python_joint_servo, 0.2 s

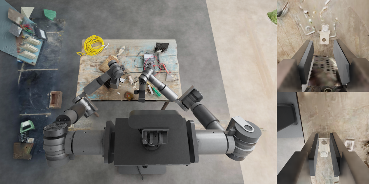R joints 147 -107 -137 -63 33 112 -33, 367 16 24, 0 0 -100, 100 -5 0, 12. L joints -121 -89 143 -94 -27 111 43, 468 197 30, 0 -2 -100, -98 20 0, 22. Camera -43 55 1203, 35 -1 -94, 0 -100 1
right.servo_j([2.567, -1.865, -2.388, -1.095, 0.578, 1.954, -0.574])
right.gripper.move(0.012)
left.servo_j([-2.112, -1.557, 2.495, -1.647, -0.472, 1.932, 0.743])
left.gripper.move(0.022)

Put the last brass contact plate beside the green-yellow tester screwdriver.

right.gripper.move(0.010)
left.servo_j([-2.115, -1.558, 2.504, -1.639, -0.472, 1.933, 0.754])
